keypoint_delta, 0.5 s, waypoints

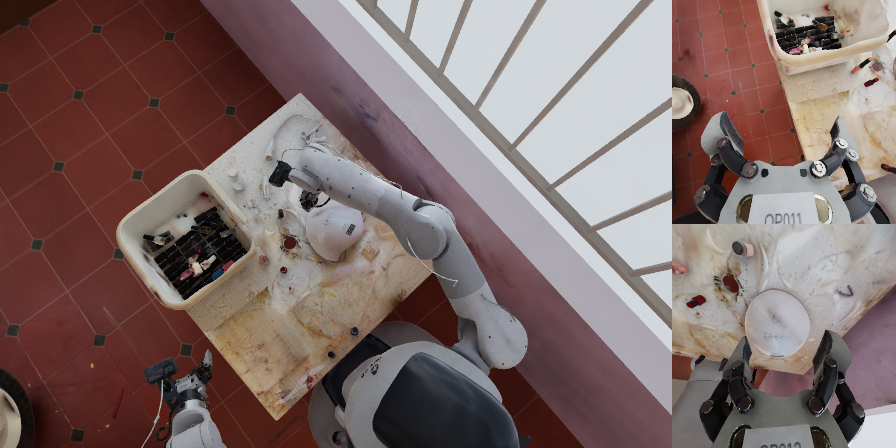R -59 1277 411, -2 100 3, 48 -2 88, 90. L -384 1220 -48, -35 62 70, 89 -2 45, 126. Camera 1443, 0 97 25, 100 0 0

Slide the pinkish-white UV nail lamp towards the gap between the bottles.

R497523497491499500486501503
